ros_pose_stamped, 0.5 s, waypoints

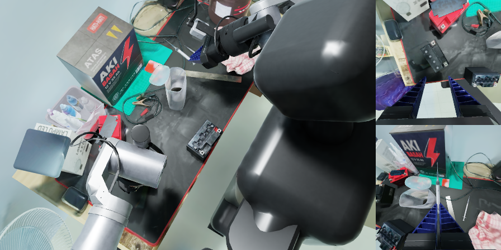R 358 -182 176, 66 30 -69, 28 -95 -14, 7. L 294 196 170, 14 -2 -99, -11 -99 0, 59. Camera 132 225 1010, 14 -25 -96, -86 -51 1
right_pose: {position: {x: 0.3583, y: -0.1824, z: 0.1755}, orientation: {x: -0.914, y: -0.103, z: -0.372, w: 0.121}}
right_gripper: {position: 0.0068}
left_pose: {position: {x: 0.2937, y: 0.1959, z: 0.1703}, orientation: {x: 0.996, y: -0.056, z: 0.069, w: 0.005}}
left_gripper: {position: 0.0591}

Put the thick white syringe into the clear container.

right_pose: {position: {x: 0.3521, y: -0.1439, z: 0.2003}, orientation: {x: -0.829, y: -0.196, z: -0.495, w: 0.170}}
right_gripper: {position: 0.0007}
left_pose: {position: {x: 0.2938, y: 0.1960, z: 0.1702}, orientation: {x: 0.996, y: -0.058, z: 0.070, w: 0.004}}
left_gripper: {position: 0.0603}
